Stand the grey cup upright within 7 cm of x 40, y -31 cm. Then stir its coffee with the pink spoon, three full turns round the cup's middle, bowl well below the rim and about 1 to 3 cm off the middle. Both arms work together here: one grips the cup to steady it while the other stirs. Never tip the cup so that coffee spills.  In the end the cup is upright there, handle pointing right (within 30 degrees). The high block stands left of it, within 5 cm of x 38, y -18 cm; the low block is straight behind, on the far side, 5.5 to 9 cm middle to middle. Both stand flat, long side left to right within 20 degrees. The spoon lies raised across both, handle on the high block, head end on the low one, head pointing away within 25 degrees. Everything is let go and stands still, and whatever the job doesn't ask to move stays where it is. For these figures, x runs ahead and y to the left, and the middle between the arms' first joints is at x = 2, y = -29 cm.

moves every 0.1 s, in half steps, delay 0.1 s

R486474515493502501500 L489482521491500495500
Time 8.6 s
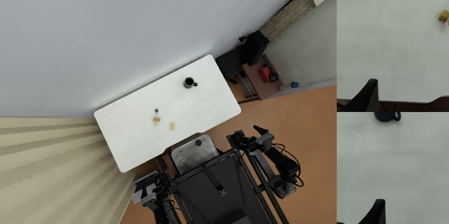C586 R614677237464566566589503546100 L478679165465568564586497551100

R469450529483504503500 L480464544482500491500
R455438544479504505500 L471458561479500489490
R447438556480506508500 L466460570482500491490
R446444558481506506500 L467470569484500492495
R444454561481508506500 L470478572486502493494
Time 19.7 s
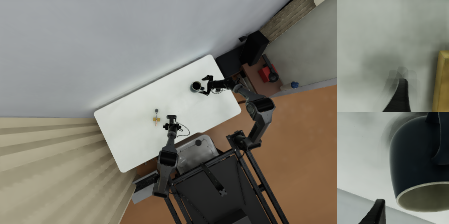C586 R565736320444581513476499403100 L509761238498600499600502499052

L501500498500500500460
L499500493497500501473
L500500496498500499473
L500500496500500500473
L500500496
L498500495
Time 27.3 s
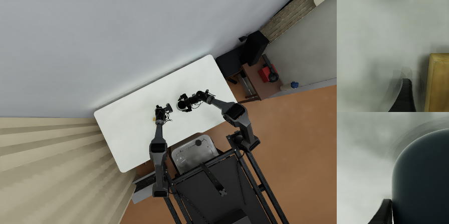C586 R525748281448583479535498406090 L487761264499600501546501411054

R470484476503484504490
R476486485502488505490
R481488493502492505490
R485488499502494505490
R484488501502496505490
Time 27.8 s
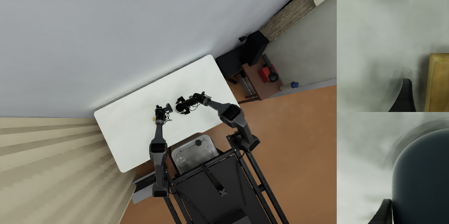C586 R522751276450583475543498410090 L487761264499600501546501411054

R484492501
R487496500
R488498501
R491496500
R494496499
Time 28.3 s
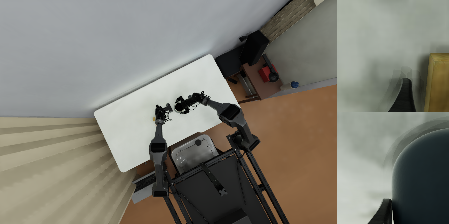C586 R521751277449582475544500410090 L487761264499600501546501411054

R494496499
R494496499
R494496499
R496496500
R496496500
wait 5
R500498500500500500514
R500498500500500500510
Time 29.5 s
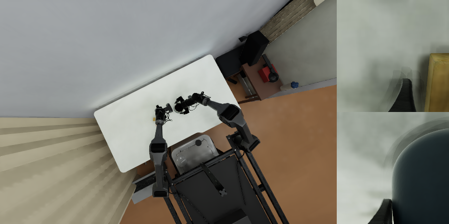C586 R520751277449582475544500410090 L487761264499600501546501411054

R500498500500500500509
hold
R504500500
R504500500
R504500500
R530502516 L498470499500498500500
R554502530 L497440496500496500500
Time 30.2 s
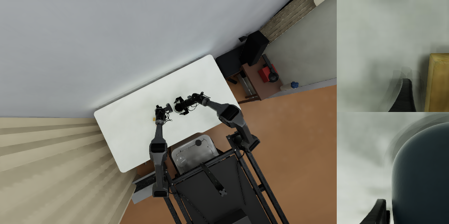C586 R519751276448582475545500411099 L487761264499600501546501411054

R556502531 L497436496
R564500533495500506500 L491440486498482499516
R570496529490498515500 L487450478494468499516
R561496522492498516500 L487466473494468499508
R537498515495500511500 L482474473494462499507
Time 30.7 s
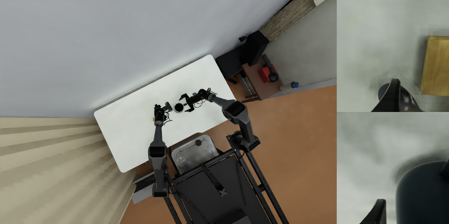C586 R531750283445579473544500410099 L486750265499600503554503416070

R514500503 L479482471496456498507
R504500493 L475486469496450498509
R503502490 L475486469496448498506
R500502491 L476486472498446499506
R499502493 L477486475498446499500
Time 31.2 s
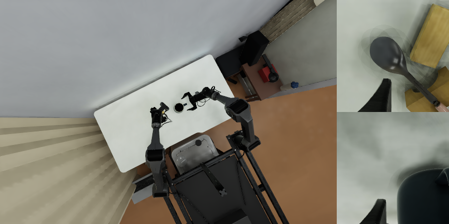C586 R534750285442577472544501410099 L482746260499600500576501436082

R500502496 L477486475500446500500
L475488474500446500500
L477488475500450500500
L480490478500456500500
L483490480500464500500
